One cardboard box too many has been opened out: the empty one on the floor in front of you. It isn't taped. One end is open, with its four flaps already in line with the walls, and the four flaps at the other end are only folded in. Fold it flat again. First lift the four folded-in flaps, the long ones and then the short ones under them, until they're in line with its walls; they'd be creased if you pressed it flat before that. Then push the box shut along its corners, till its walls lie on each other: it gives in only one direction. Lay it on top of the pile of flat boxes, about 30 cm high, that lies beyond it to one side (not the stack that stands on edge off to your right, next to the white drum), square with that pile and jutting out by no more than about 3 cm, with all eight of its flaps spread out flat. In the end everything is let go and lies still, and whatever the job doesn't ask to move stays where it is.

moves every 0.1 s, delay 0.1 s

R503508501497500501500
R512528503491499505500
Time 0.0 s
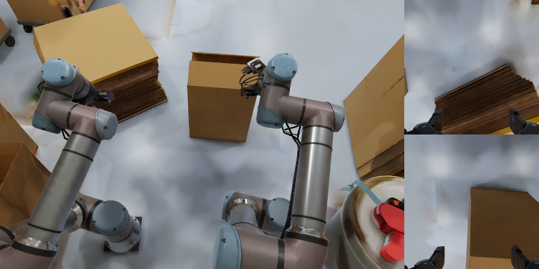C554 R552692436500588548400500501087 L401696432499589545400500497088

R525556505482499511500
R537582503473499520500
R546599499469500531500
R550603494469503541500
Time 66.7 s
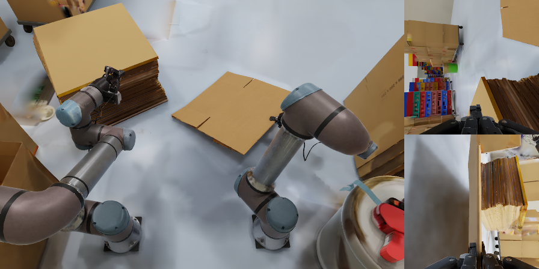C554 R582764465413526542480404518005 L420691467534526590491597476001

hold
R496479501504501504494 L491479493504501498500
R492458502507501508494 L482460485507502496500
R489438501510501511494 L473442479510503495500
R488425501512501514494 L467430474512503495500
R489418501512501513494 L463424472513504495500
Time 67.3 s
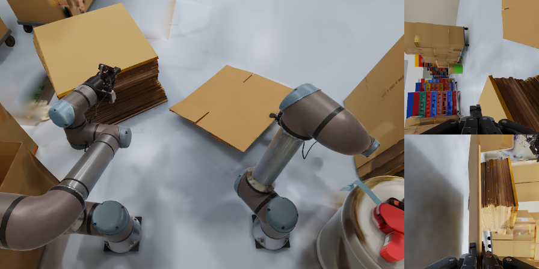C554 R580756465412519543485402513005 L416683464536521591493598480001

R489415500512500513494 L461422470514504495500
R492434500509500509494 L470440477511503496500
R494449500506500506494 L480459483507502497500
R497462500504500504494 L489477490504501498500
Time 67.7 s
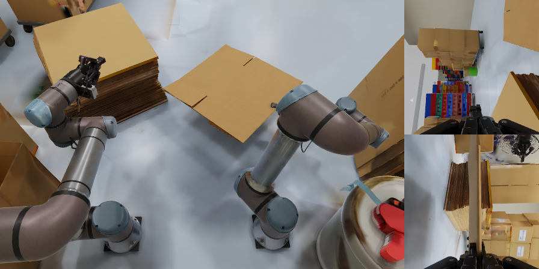C554 R578737465411506545496400504005 L407666458539510591497600491001

R498469500502500503494 L495489495
R498472500 L498494498
R498474500 L499497499
R498474500501500501494
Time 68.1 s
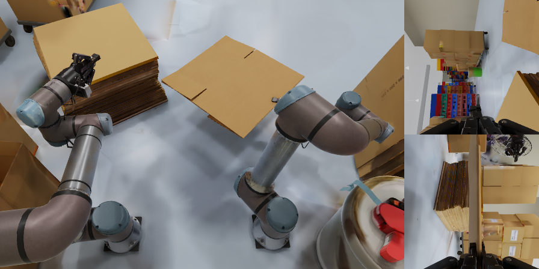C554 R577729465411502545499400502005 L405662456540507591498600493001

R499475500
R499475500501500501494
R499475500
R499475499
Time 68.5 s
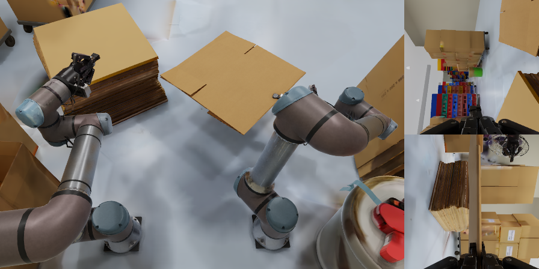C554 R577723465411501545499400501005 L405661456540507591498600493001

R499475499
R500475499
R500475500
R500475500
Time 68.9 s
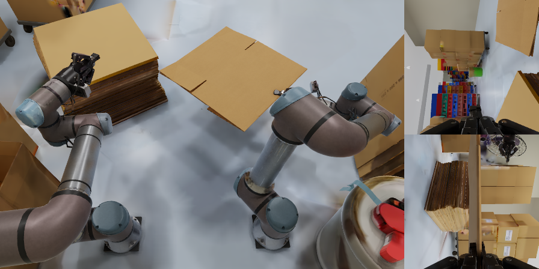C554 R577717465411500545500400501005 L405661456540507591498600494001

R500475500
R500475500
R500475499
R500475499
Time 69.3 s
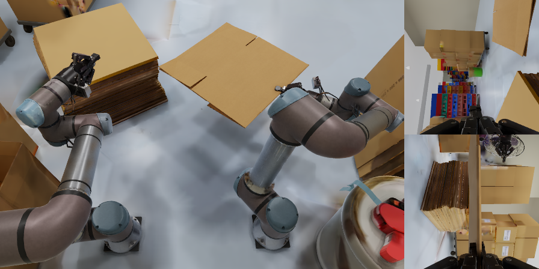C554 R577711465411500545500400500005 L405661456540507591498600493001

R500475499
R500475499
R500476500
R500481500
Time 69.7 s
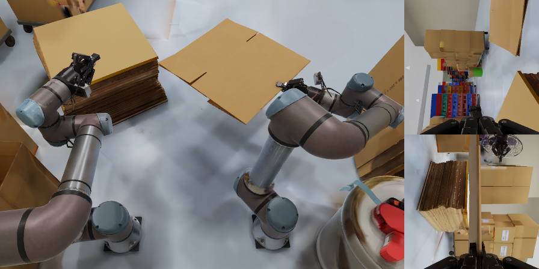C554 R577706465411500545500400500005 L405661456540507591498600493001

R500482500
R500484500
R500484499
R500485499
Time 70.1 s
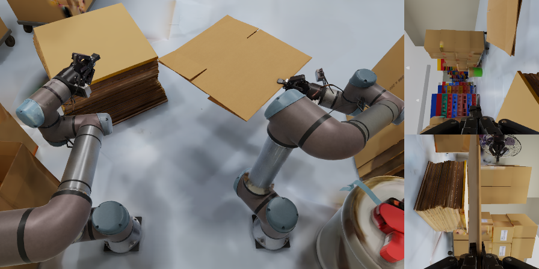C554 R577701465411500545500400500005 L405661456540507591498600493001

R500486499
R500487499
R500489500
R500490500
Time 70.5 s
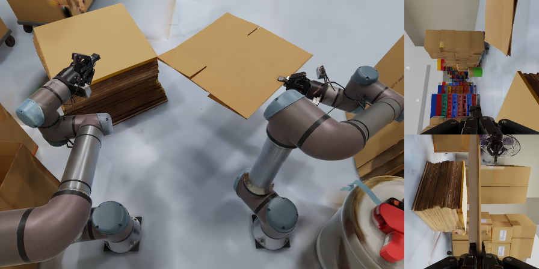C554 R577698465411500545500400500005 L405661456540507591498600493001

R500491500
R500491500
R500492499
R500493499
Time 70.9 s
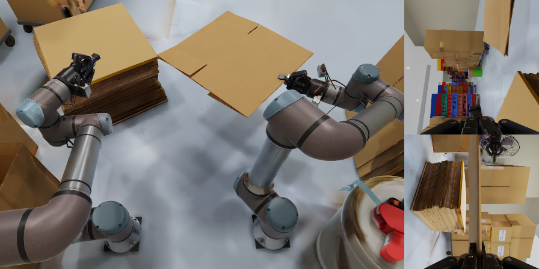C554 R577696465411500545500400500005 L405661456540507591498600493001

R500493499
R500494499
R500494500
R500495500
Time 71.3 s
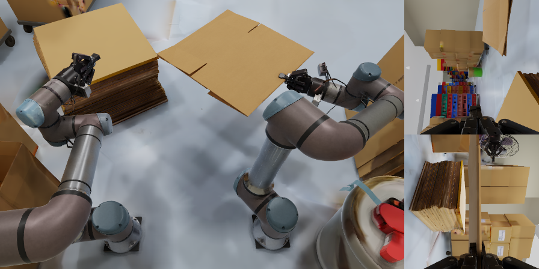C554 R577694465411500545500400500005 L405661456540507591498600493001

R500495500
R500495500
R500495499
R500496499
